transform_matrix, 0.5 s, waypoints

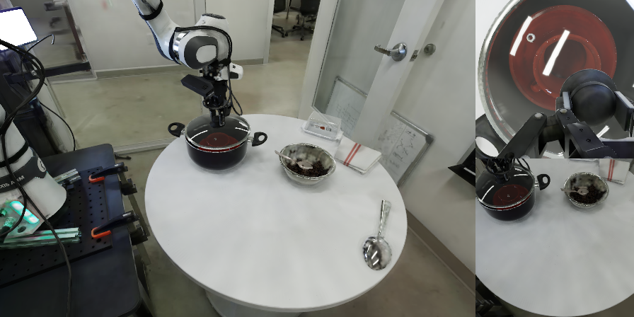R 565 177 161, 1 0 -100, -29 96 0, 45. Camera 259 -576 649, 36 68 -64, 90 -44 3
matrix: -0.956 -0.292 0.007 0.565 -0.292 0.957 0.001 0.177 -0.007 -0.001 -1.000 0.161; gripper: 0.045

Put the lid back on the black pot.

matrix: -0.956 -0.293 -0.003 0.559 -0.293 0.956 -0.001 0.175 0.003 0.000 -1.000 0.162; gripper: 0.005
